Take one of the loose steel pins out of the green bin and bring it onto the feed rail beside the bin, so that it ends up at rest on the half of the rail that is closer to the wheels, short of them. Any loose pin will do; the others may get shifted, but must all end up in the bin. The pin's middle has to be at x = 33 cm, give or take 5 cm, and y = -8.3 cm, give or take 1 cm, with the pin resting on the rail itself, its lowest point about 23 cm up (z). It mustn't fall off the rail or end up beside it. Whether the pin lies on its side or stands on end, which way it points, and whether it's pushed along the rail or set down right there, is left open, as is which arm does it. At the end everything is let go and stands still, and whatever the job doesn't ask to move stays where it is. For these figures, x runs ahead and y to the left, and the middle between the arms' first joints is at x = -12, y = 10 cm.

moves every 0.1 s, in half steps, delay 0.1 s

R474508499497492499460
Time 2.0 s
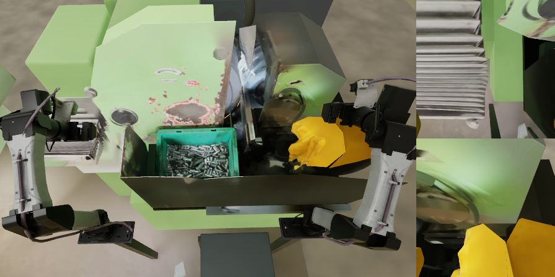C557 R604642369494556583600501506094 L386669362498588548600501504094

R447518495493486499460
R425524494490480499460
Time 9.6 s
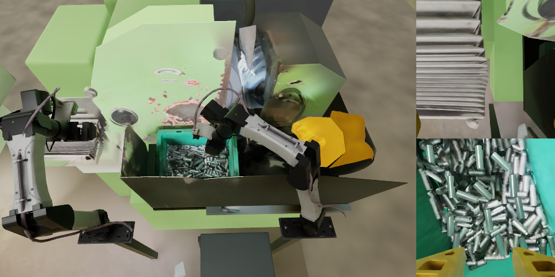C557 R499698363465593509521498598032 L386669362498588548600501504094

R507580512495480487500
R508584507496488489500
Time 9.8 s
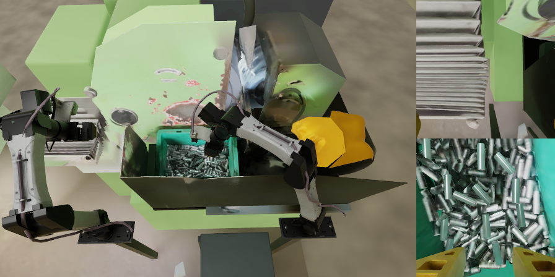C557 R498702364466594508516498599032 L386669362498588548600501504094

R507578505496494493500
R509580500496496493500
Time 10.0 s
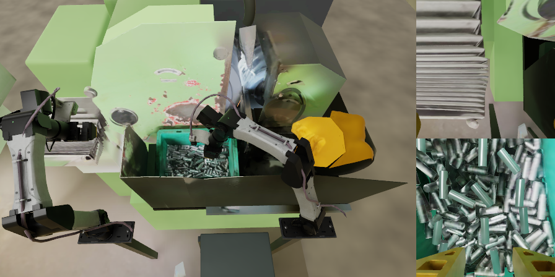C557 R497709364468594506511497599032 L386669362498588548600501504094

R512574498495498491500
R511568496495498491500
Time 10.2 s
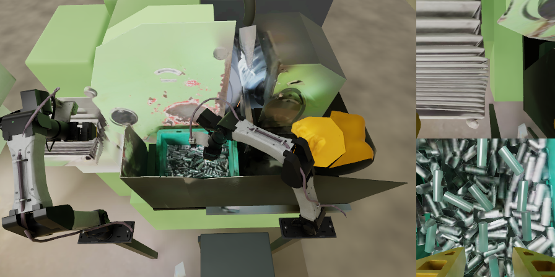C557 R496712365468594506510497599032 L386669362498588548600501504094

R512554498493500492500
R512548498494500494500
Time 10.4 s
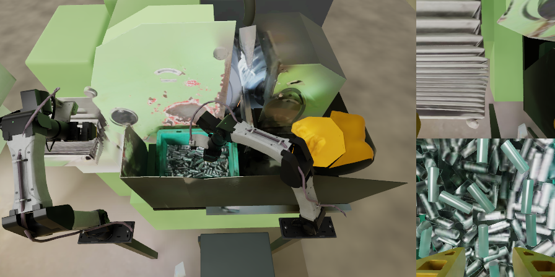C557 R496717365469595505509497600032 L386669362498588548600501504094

R512546498495502496500
R513546495494502494500
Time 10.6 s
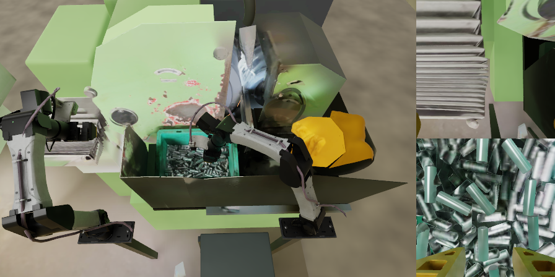C557 R496718365469595505509497600032 L386669362498588548600501504094

R515544494494502494500
R513542495494502494500
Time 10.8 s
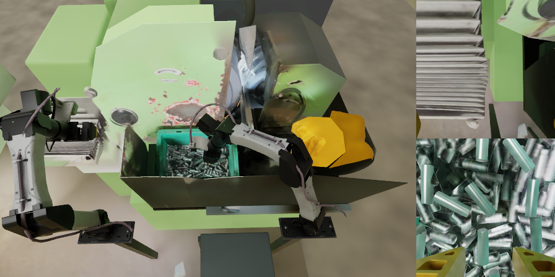C557 R496720365469595505509497600032 L386669362498588548600501504094

R512544493494502494500
R512542493494502494500
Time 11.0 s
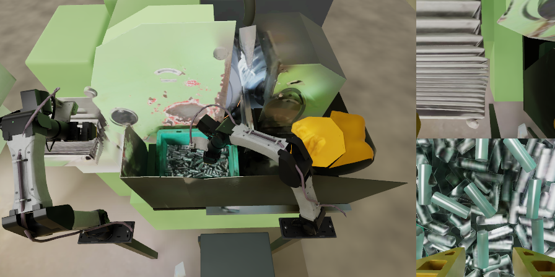C557 R496721365469595505509497600032 L386669362498588548600501504094

R512538493494502494500
R512532493494502494500
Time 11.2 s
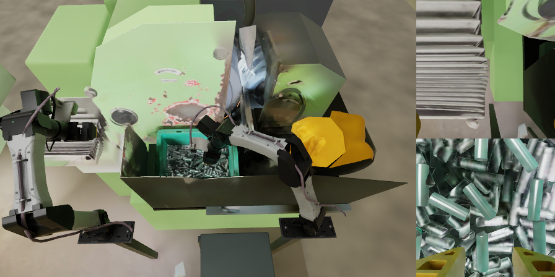C557 R496722365469595505509497600032 L386669362498588548600501504094

R512528493495502496500
R512528493495502496500
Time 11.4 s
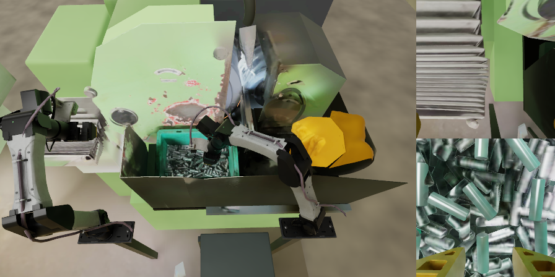C557 R496723365469595505509497600032 L386669362498588548600501504094

R514526492494502494500
R514524492495502496500
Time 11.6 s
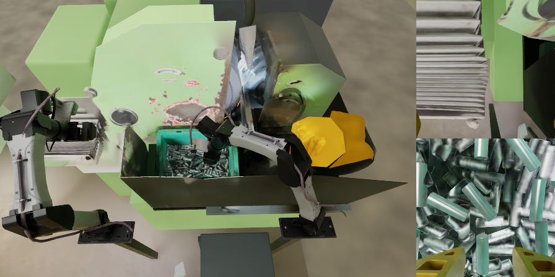C557 R496723365469595505509497600032 L386669362498588548600501504094

R512524493495502496500
R512524493495502496500
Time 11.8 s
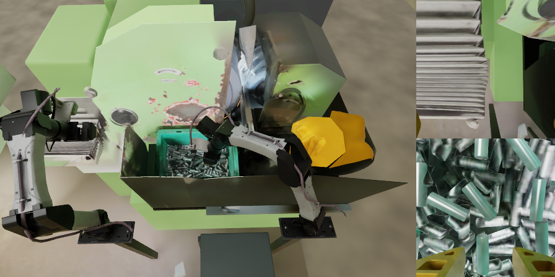C557 R496723365469595505509497600032 L386669362498588548600501504094

R512522493495502496500
R512522493495502496500
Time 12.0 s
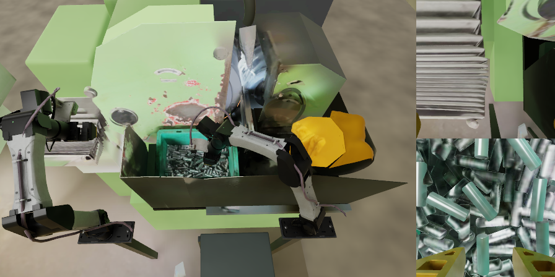C557 R496724365469595505509497600032 L386669362498588548600501504094

R512522493495502496500
R512522493495502496500
R512522493495502496500
R510516494
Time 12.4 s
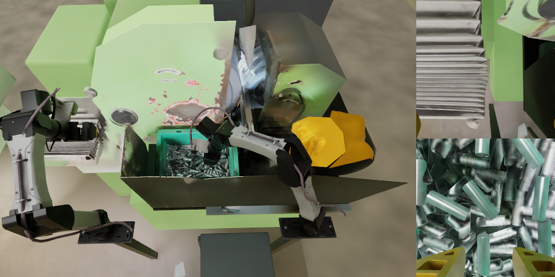C557 R496724364469595505509498600032 L386669362498588548600501504094

R506510499
R503504501
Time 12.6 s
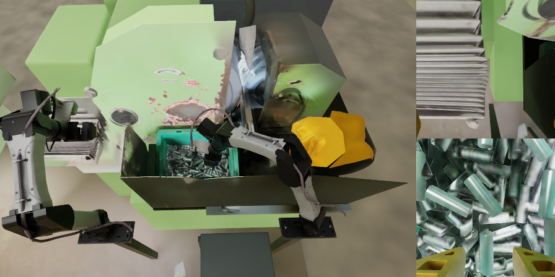C557 R497726364471596504509499600032 L386669362498588548600501504094

R503504501
hold
R503504501
R503504501
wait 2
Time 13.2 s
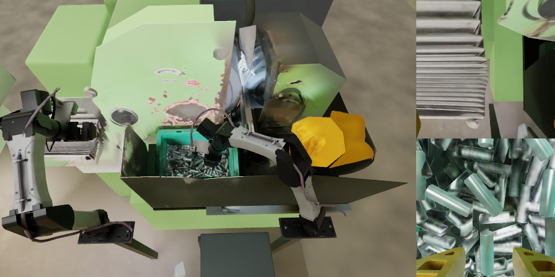C557 R497726364471596504509499600032 L386669362498588548600501504094

hold
hold
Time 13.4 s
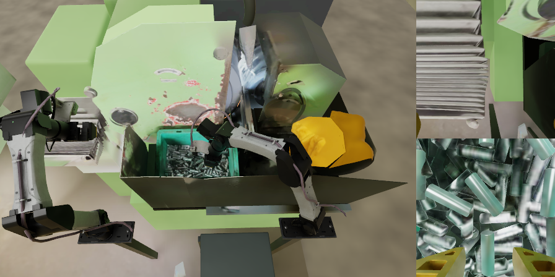C557 R497726364471596504509499600032 L386669362498588548600501504094

hold
R500504500499504498500
R498510501497508499500
R500516500496508497500
R500520500495506496500
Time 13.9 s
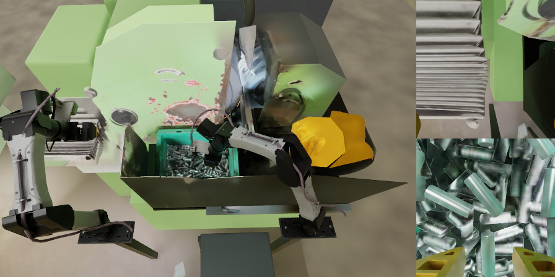C557 R497727364471596503510500599032 L386669362498588548600501504094

R503518501497504495500
R503518501
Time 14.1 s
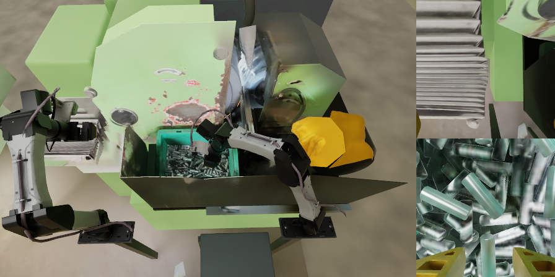C557 R497728364472596503511501599032 L386669362498588548600501504094

R503514501498502497500
R503514501
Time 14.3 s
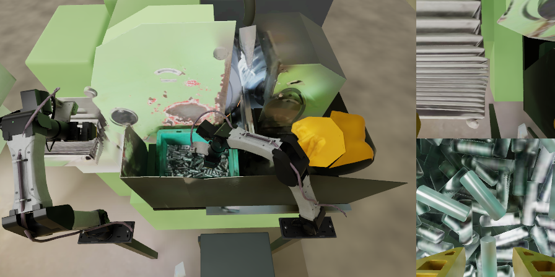C557 R497730363473596502512501599032 L386669362498588548600501504094

R503516501497500495500
R503518498
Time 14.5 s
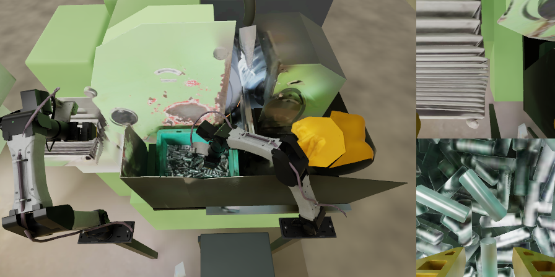C557 R497731363473596502512502599032 L386669362498588548600501504094

R502516499
R500500500500500500500
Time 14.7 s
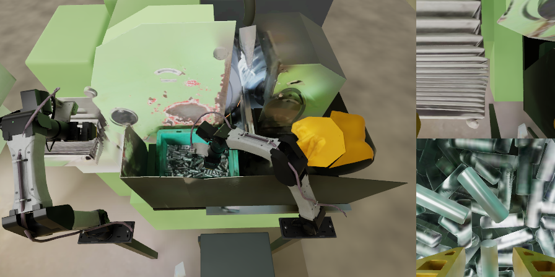C557 R497732363474597501512502599032 L386669362498588548600501504094

hold
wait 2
R500500500500500500468
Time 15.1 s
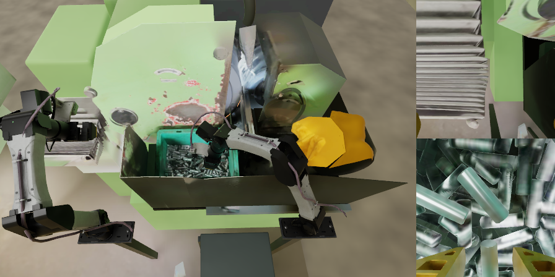C557 R497732363474597501512502599032 L386669362498588548600501504094

R500500500500500500468
R500500500500500500490
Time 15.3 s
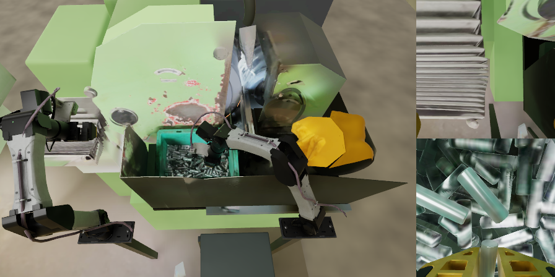C557 R497732363474597501512502599010 L386669362498588548600501504094

R500500500500500500491
R500500500500500500491
R498474501505500504491
R495448503508500510491
R496404509506508510491
R498360513505516513491
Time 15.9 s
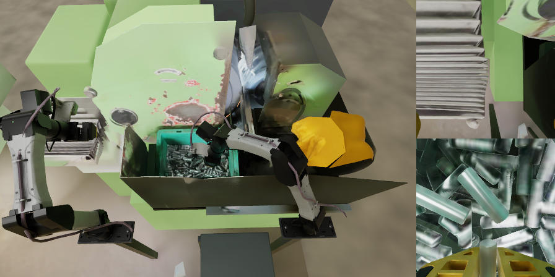C557 R498732363475597500512503599010 L386669362498588548600501504094

R496318521510526522491
R486340524515522526491
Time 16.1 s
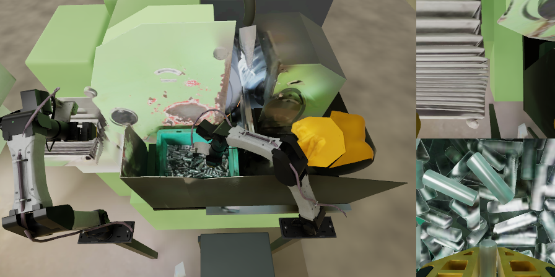C557 R500729362478598498514505599010 L386669362498588548600501504094

R500340521514526529491
R520346516514532529491
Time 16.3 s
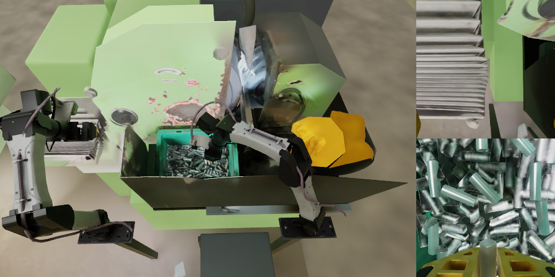C557 R498718363473596502519503598010 L386669362498588548600501504094

R536338514514540533491
R530362513514532529491
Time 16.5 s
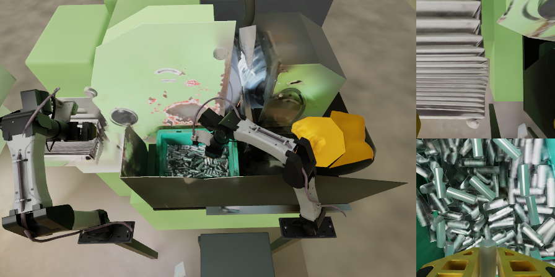C557 R499708364467594506527503596010 L386669362498588548600501504094

R541374507516534528491
R550392504515536526491
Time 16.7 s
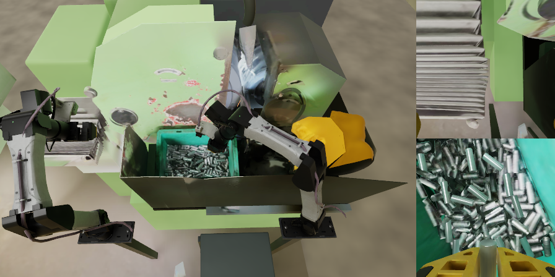C557 R501697364460591513534502594010 L386669362498588548600501504094

R562392504517542527491
R569380509521546529491
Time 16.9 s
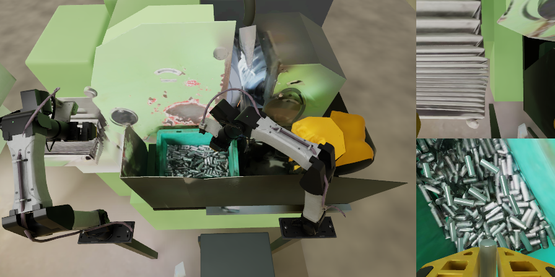C557 R503692364456588517541503591010 L386669362498588548600501504094

R570382514523548529491
R571394516524550526491
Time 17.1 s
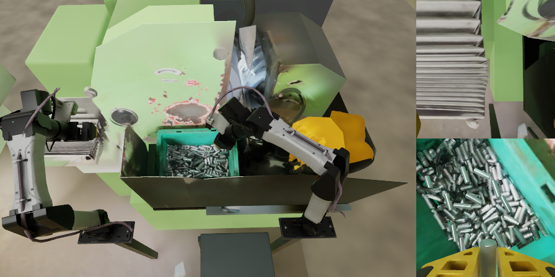C557 R507684363451584525549502587010 L386669362498588548600501504094

R570410523523552521491
R573420528521554518491
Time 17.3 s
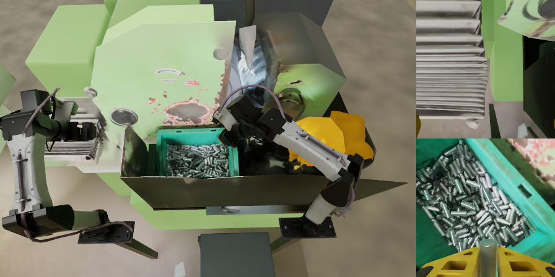C557 R511677364449579535558502582010 L386669362498588548600501504094

R572430535522558515491
R573438540521560513491
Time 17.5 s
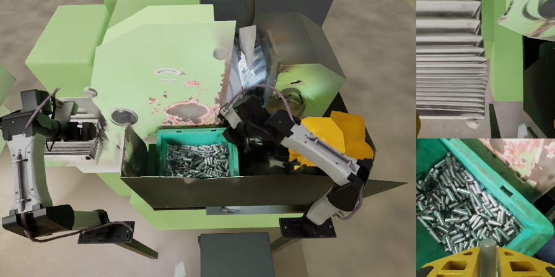C557 R515673365450575543567501575010 L386669362498588548600501504094

R572448547522562511491
R571454550521562509491
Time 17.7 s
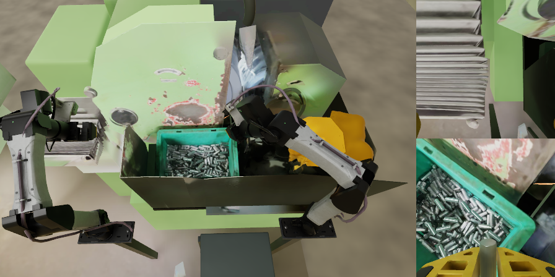C557 R518670368455572552575500566010 L386669362498588548600501504094

R572458556522562506491
R573458560522562506491
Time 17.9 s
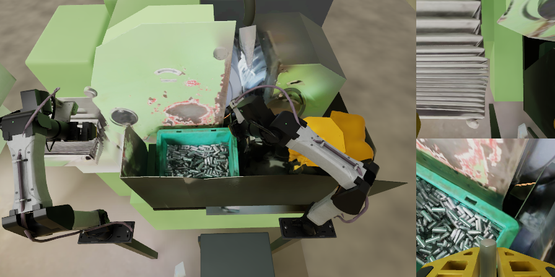C557 R521669370460571558581499558010 L386669362498588548600501504094

R570460571523562503491
R564464581523562503491
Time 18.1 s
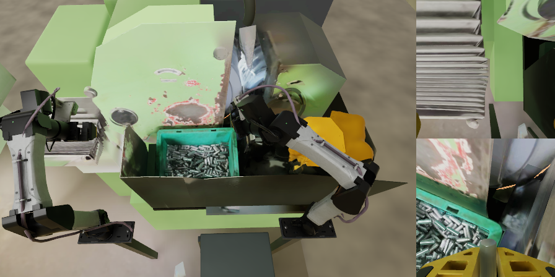C557 R525668375469568566590497544010 L386669362498588548600501504094

R549466596523558503491
R539462602524552505491
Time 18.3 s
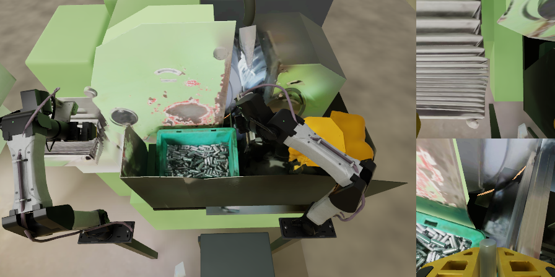C557 R529669381479567571595495532010 L386669362498588548600501504094

R533456596524546505491
R528466587522540506491
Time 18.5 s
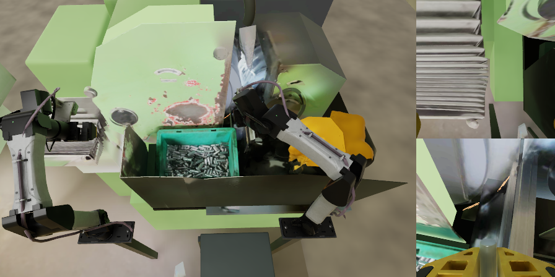C557 R530670389488565575598494521010 L386669362498588548600501504094

R525472578521532504491
R525476569518528504491
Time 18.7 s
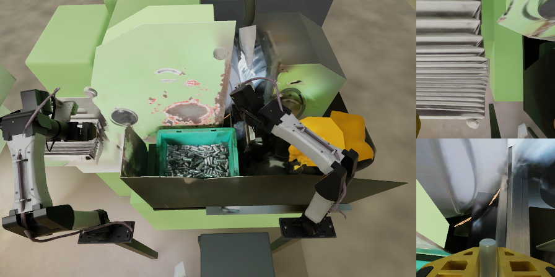C557 R530671395493563578599494513010 L386669362498588548600501504094

R525474557515524503491
R522470547515520503491
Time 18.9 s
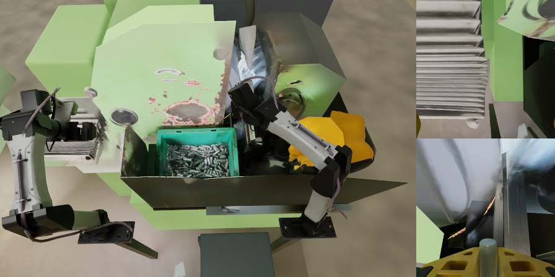C557 R530673399496562578599494510010 L386669362498588548600501504094

R520462535515518503491
R518462529514514504491
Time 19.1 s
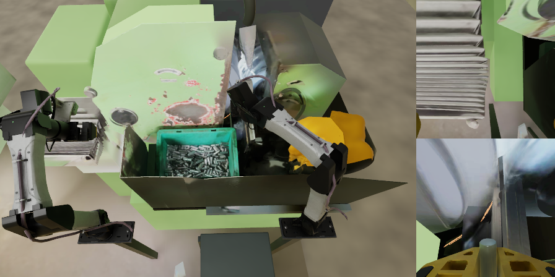C557 R531675402499562579600494507010 L386669362498588548600501504094

R518464529514514504491
R518468529514514504491
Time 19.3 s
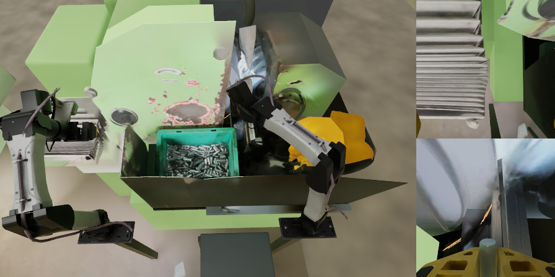C557 R531675403500561579600493505010 L386669362498588548600501504094

R517470527514512504491
R517470527513512502491
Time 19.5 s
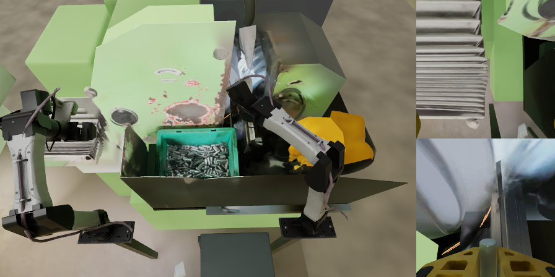C557 R531676405501561579600494504010 L386669362498588548600501504094

R519472526511512503491
R518476524510512501491
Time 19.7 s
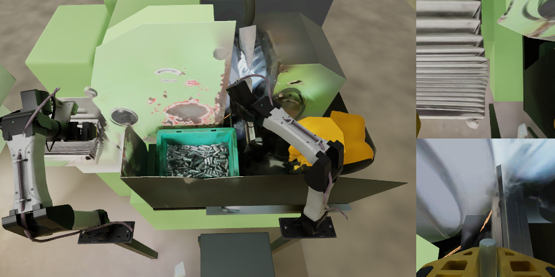C557 R531676406501560580600495503010 L386669362498588548600501504094

R518470520513512502491
R516462516513510502491
